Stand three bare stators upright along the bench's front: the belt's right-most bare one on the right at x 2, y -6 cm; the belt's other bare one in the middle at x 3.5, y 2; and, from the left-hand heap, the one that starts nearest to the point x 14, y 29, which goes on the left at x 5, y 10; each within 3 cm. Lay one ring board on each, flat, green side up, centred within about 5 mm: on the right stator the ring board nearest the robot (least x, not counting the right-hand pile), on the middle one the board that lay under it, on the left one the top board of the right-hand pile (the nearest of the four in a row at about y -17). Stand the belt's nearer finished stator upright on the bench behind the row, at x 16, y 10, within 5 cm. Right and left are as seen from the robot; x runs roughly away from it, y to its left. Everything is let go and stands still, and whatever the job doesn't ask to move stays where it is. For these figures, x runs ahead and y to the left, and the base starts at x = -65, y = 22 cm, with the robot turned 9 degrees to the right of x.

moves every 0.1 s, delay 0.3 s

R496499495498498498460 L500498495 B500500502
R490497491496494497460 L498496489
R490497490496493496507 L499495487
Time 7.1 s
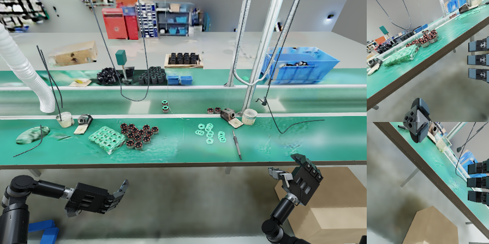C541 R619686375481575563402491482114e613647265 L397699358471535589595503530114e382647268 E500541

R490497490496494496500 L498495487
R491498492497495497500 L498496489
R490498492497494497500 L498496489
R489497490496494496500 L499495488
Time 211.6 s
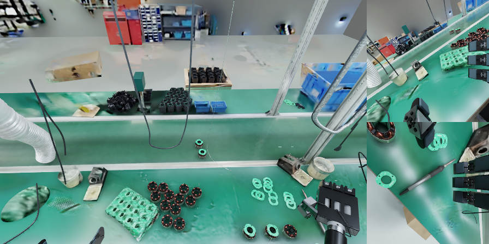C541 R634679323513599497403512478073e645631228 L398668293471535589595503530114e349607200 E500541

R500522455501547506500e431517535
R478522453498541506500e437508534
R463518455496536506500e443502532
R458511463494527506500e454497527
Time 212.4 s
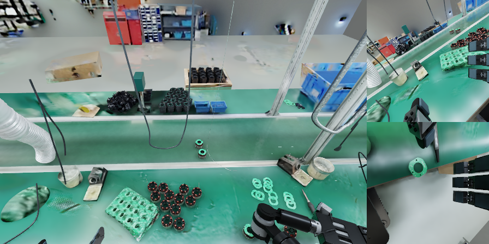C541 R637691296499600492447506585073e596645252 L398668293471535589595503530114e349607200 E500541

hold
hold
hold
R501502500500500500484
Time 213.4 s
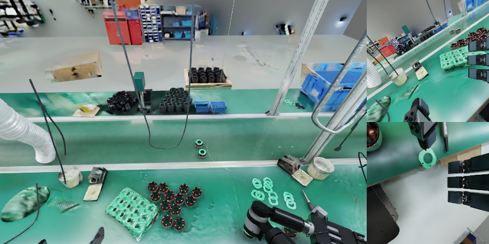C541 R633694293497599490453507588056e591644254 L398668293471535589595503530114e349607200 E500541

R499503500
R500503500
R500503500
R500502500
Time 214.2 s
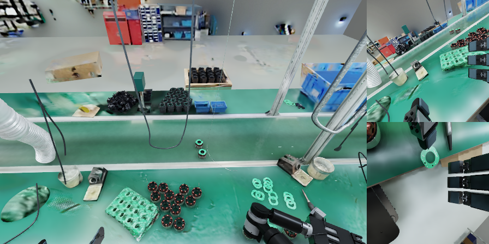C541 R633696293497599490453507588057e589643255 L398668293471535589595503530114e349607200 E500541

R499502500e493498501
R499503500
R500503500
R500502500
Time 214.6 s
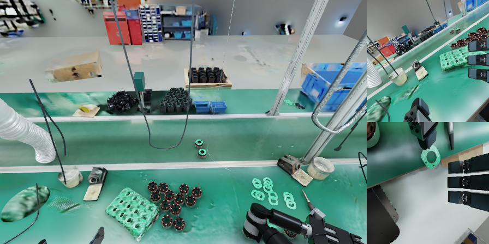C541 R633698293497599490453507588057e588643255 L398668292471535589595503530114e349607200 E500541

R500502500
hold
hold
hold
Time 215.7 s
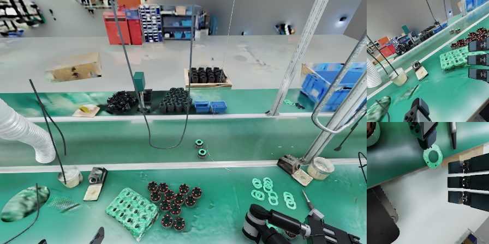C541 R633699293497599490453507588057e587643255 L398668292471535589595503530114e349607200 E500541

R500502500
hold
R500501499
R501500498
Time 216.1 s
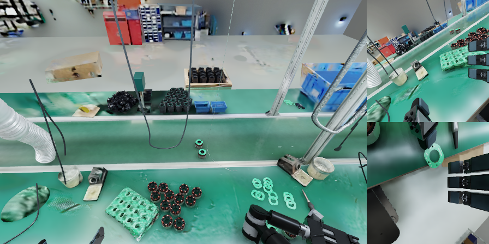C541 R632700293497599490453507588057e587642255 L398668292471535589595503530114e349607200 E500541

R501500498
R501500498
R501500498
R501500497
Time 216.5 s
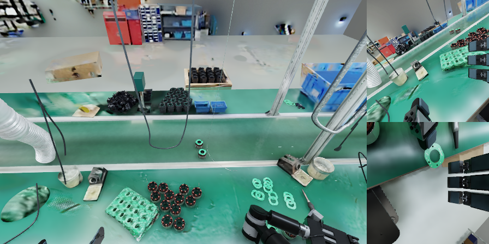C541 R632700293497599490453507588057e587642255 L398668292471535589595503530114e349607200 E500541

R501500497
R500500498
hold
hold
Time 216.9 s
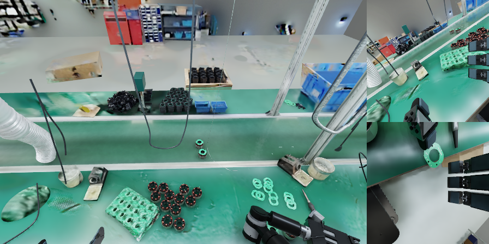C541 R633700292497600491453507588057e587643254 L398668292471535589595503530114e349607200 E500541

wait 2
R500501499503501502500
R500502500506501503500
R500503499507500504500
R500502499505500503500
R500502499505501503500
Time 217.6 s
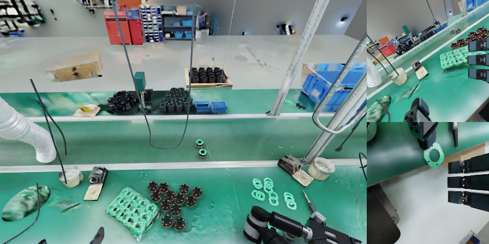C541 R633700292495600493454504588057e587643253 L398668292471535589595503530114e349607200 E500541

R500502500507501503500
R500502500508501504500
R499502500505500503500
hold
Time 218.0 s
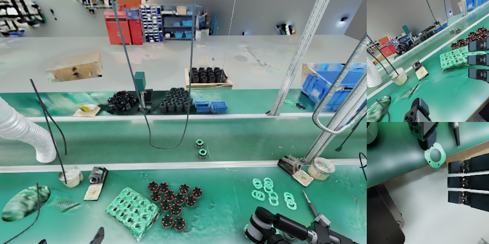C541 R633701292490599502454493589056e588642249 L398668292471535589595503530114e349607200 E500541

hold
hold
hold
R500501501502500501479
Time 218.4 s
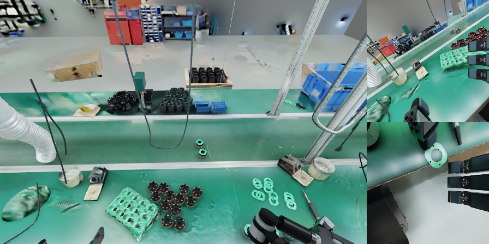C541 R633702292487599508455487588056e588642245 L398668292471535589595503530114e349607200 E500541

R499502502503501502479
R499501501503501501500
R499501502503500501500
R499502502503500502500
R498502502503500502500
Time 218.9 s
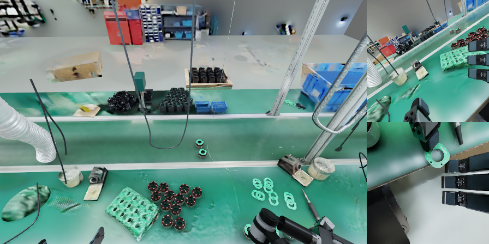C541 R633703292486598511456484588036e589642245 L398668292471535589595503530114e349607200 E500541

hold
hold
R500498500494499497500
R501496500487499493500
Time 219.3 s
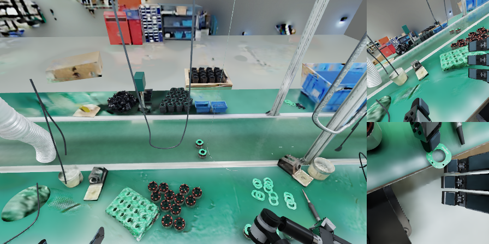C541 R632703293484598514456480588035e588642244 L398668293471535589595503530114e349607200 E500541

R501495500483499491500
R500495502484499492500
R500497501491499495500
R500498502
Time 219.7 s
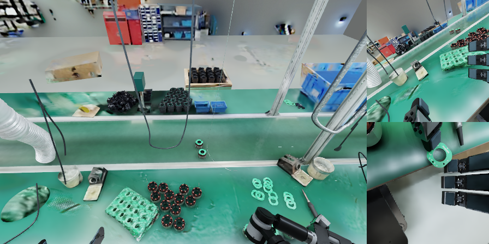C541 R632702293490600502454494589035e587642249 L398668292471535589595503530114e349607200 E500541

hold
hold
hold
R500500500501500500495
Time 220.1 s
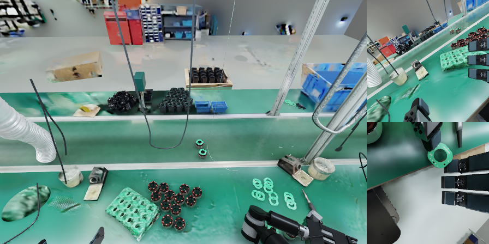C541 R632701293496599490453507588035e586642256 L398668292471535589595503530114e349607200 E500541

R500500500500500500495
R500500500500500500495
R500500500500500500495
R500500500500500500495
R500500500500500500495
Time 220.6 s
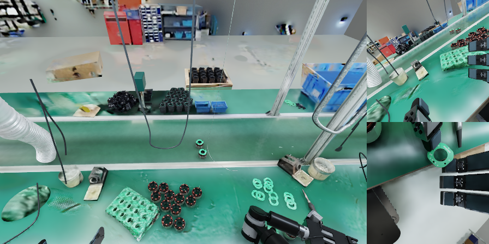C541 R632701293496599491453507588026e586642256 L398668292471535589595503530114e349607200 E500541

R500500500500500500495
R500500500500500500495
R500500500500500500496
R500500500500500500495
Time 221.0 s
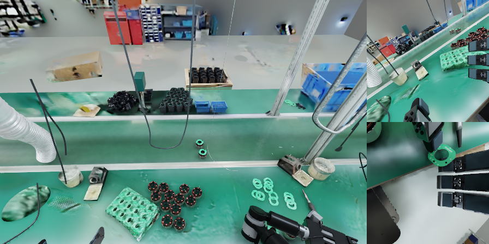C541 R632701293496599490453507588013e586642256 L398668292471535589595503530114e349607200 E500541

hold
R500500500500500500496
R500499500500500500495
hold
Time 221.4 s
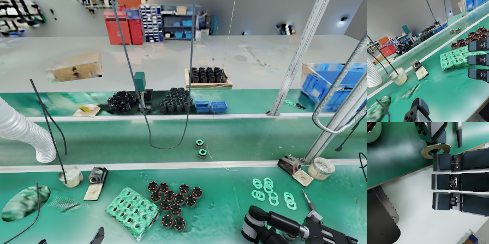C541 R632701293496599490453507588006e586642256 L398668292471535589595503530114e349607200 E500541

hold
hold
hold
hold
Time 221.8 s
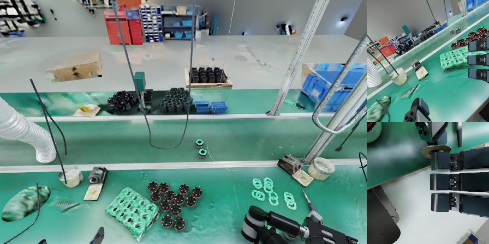C541 R632701293496599490453507588000e586642255 L398668292471535589595503530114e349607200 E500541

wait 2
R500497500
R500494500
R500491503
R500488506
R500487507
R501487507
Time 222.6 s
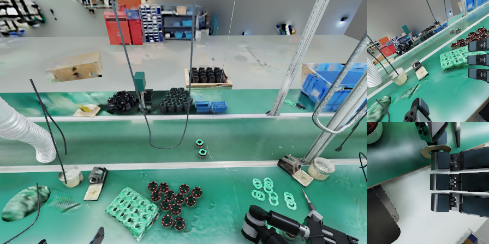C541 R632700293496599490453507588000e586642255 L398668292471535589595503530114e349607200 E500541

R500487507
R500491505
R500492505
R500489506
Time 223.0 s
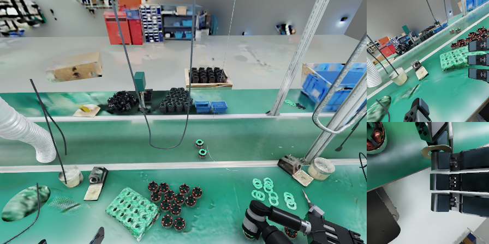C541 R632695295496599489453508588000e587643256 L398668292471535589595503530114e349607200 E500541

R500487507
R500487507e494498502
R500487507e493498502
R500491505
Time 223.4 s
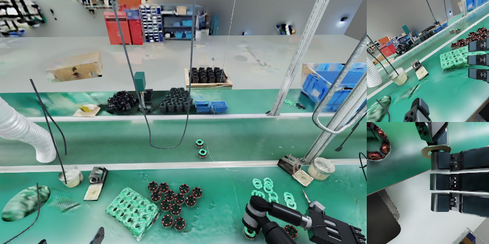C541 R632691297496599489453508588000e587643257 L398668292471535589595503530114e349607200 E500541

R500497502
hold
hold
hold
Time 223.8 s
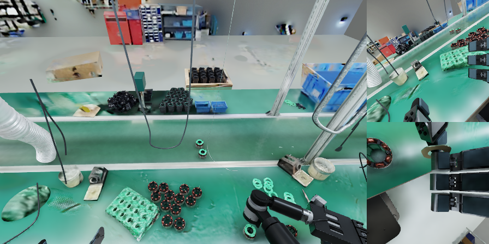C541 R632686300497599490453507588000e586642258 L398668293471535589595503530114e349607200 E500541

R501499504503496499500e502501493
R501498514510486495500e506502476
R493496523518474492500e510501456
R475495526522466495500e514498443
R457494522521464500500e516494442
R452495513517470504500e514492452
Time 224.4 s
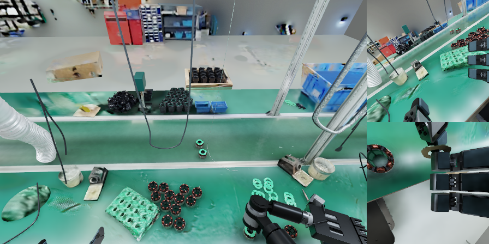C541 R632685305502600502441500581000e587642251 L398668292471535589595503530114e349607200 E500541

R463496504510481504500e509493468
R484499499503492502500e504497487
R497500499
hold
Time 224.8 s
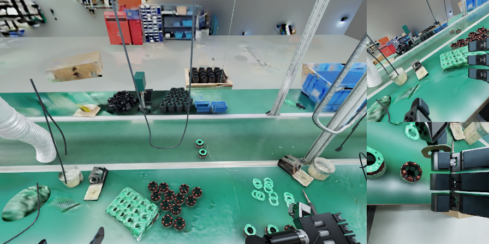C541 R616683313494595530412481544000e593641231 L398668293471535589595503530114e349607200 E500541

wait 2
R499503500
R497506500
R497507499
R497507500
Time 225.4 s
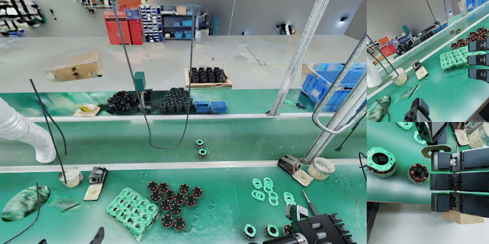C541 R613683313492595531411479539000e593640228 L398668293471535589595503530114e349607200 E500541

R497506500
R498505500
R498504500
R498504500
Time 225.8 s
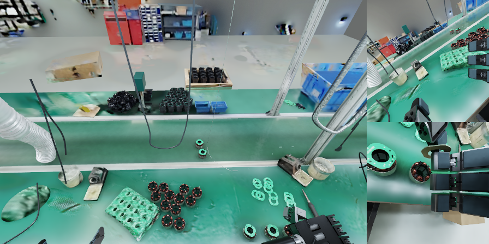C541 R612686313492595532410479539000e593640229 L398668293471535589595503530114e349607200 E500541

R498504499
R499503499
R499503500
R499503500
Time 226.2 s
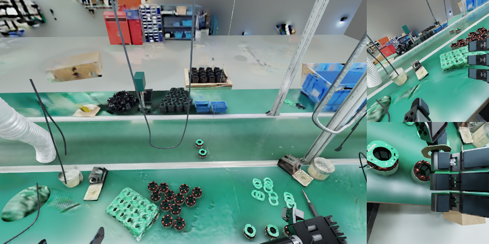C541 R611688313492595532410479539000e592640230 L398668293471535589595503530114e349607200 E500541

R499502500
R499502500
R500502500
R500502500
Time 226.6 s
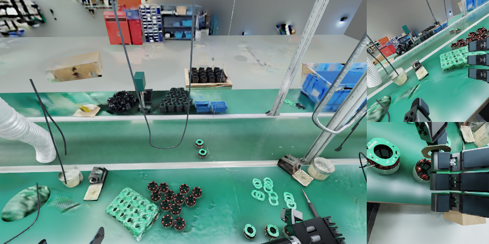C541 R611689313492595531410479539000e591640230 L398668293471535589595503530114e349607200 E500541

R500503500
R500502500
R500502500
R500502500
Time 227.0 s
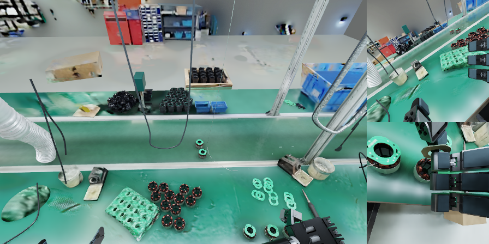C541 R611690313492595532410479539000e591640230 L398668293471535589595503530114e349607200 E500541

R500502500
R500503500
R500502500
hold
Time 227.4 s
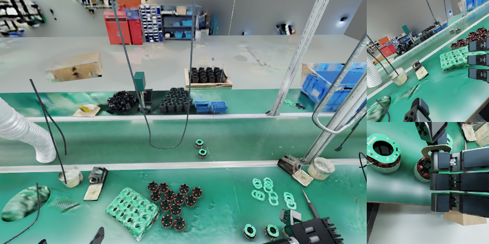C541 R611691312492595532410479539000e591640231 L398668293471535589595503530114e349607200 E500541

hold
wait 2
R500500499500500500517
R500500498500500500517
R501499497500500500506
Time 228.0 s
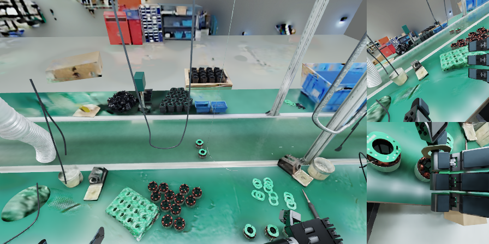C541 R611691312492595531410479539000e591640231 L398668293471535589595503530114e349607200 E500541

R501499497
R501499497
R500499497
R500499497
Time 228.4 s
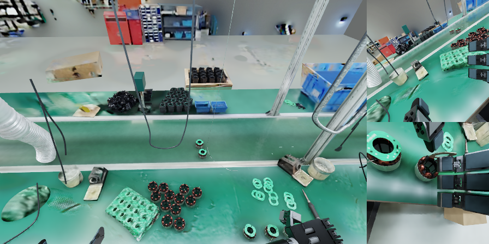C541 R611691312492595531410479539018e591640230 L398668293471535589595503530114e349607200 E500541

hold
hold
hold
hold
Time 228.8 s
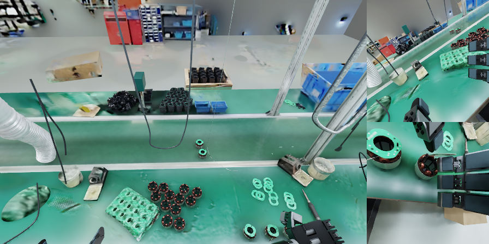C541 R611691311492595531410479539018e591640229 L398668293471535589595503530114e349607200 E500541

R500500499499500499515
R500499498498500499515
R500499497497500499500
R501500497496501499500
R500499497497501499500
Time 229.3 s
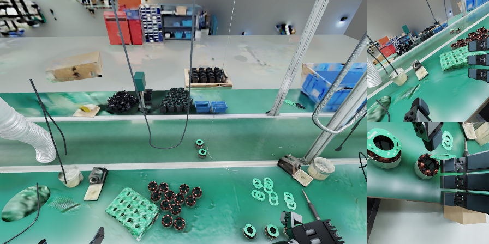C541 R611691311492595531410480539031e591640229 L398668293471535589595503530114e349607200 E500541

R500499498497500499500
R500499497497500499500
R500499497497500499500
hold
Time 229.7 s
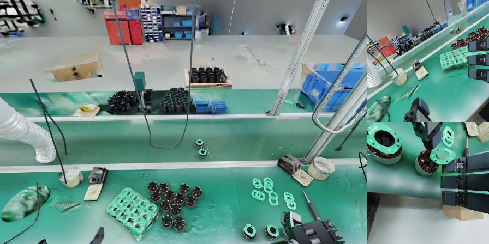C541 R611691309494597526410484541032e591640229 L398668293471535589595503530114e349607200 E500541

hold
hold
hold
R501500500494500498512
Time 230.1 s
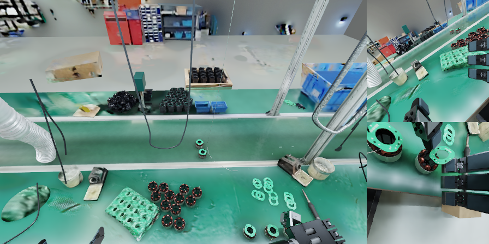C541 R611691308495597523410486541032e591640229 L398668293471535589595503530114e349607200 E500541

R502501499489500496512
R502500500489500496500
R502500499488500496500
R501500500494500498500
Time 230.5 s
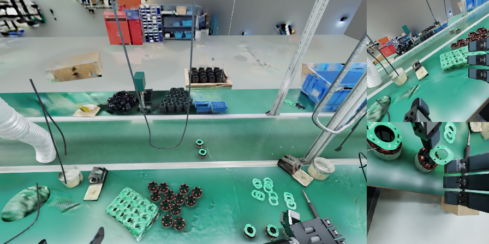C541 R611691308497599516410490542043e590640230 L398668293471535589595503530114e349607200 E500541

hold
hold
hold
R501498499494500498516
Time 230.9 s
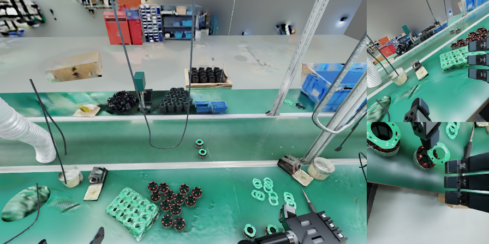C541 R612691308501600505410499543043e589640233 L398668293471535589595503530114e349607200 E500541

R503497499489500496516
R502497501494500498500
hold
hold
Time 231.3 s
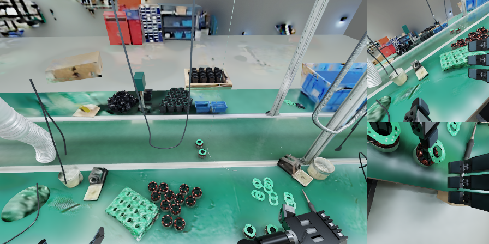C541 R612690307503600498410504543058e589641234 L398668293471535589595503530114e349607200 E500541

hold
R500497500
R500493500
R497490501
R493489503
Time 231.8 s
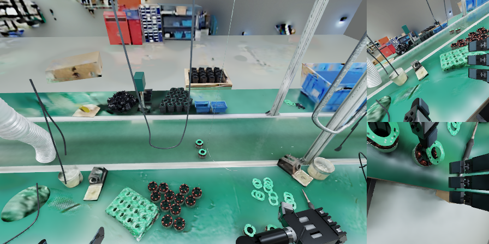C541 R613690308504600495410506543059e588641235 L398668293471535589595503530114e349607200 E500541

R495493503
R499498501
hold
hold
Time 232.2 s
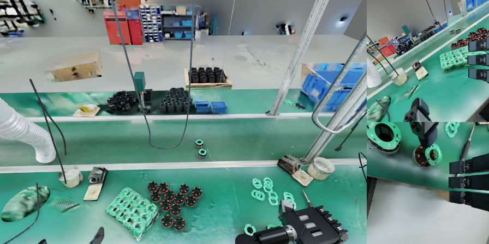C541 R611686308504600495410506543059e587641235 L398668293471535589595503530114e349607200 E500541

hold
R506500500499505498500
R512500500498510497500
R510499500498509498500
R509499500498509498500
R510500501498509497500
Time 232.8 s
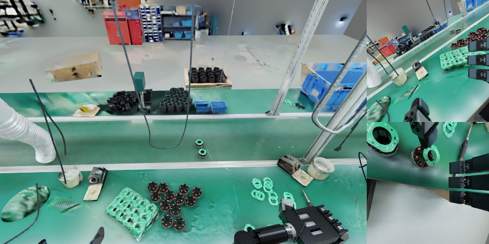C541 R613686308505600494412508547059e586641237 L398668293471535589595503530114e349607200 E500541

R510500501498509497500
R506499501499506499500
R506499501499505499500
R507500500499506498500
